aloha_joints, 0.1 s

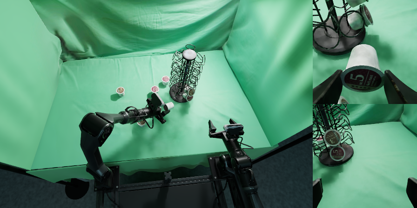R joints 4 0 1 -3 20 7, 176 -286 151, 95 6 -30, 3 -100 -9, 100. L joints -37 105 -45 43 -29 -21, 311 -29 83, 41 -76 -50, -89 -46 -3, 48. Camera -163 46 991, 48 -3 -87, -8 -100 -1
[-0.643, 1.833, -0.792, 0.746, -0.514, -0.372, 0.48, 0.073, 0.000, 0.021, -0.046, 0.348, 0.127, 1.00]

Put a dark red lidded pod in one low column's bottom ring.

[-0.567, 1.827, -0.888, 0.986, -0.439, -0.629, 0.43, 0.073, 0.000, 0.021, -0.046, 0.348, 0.127, 1.00]
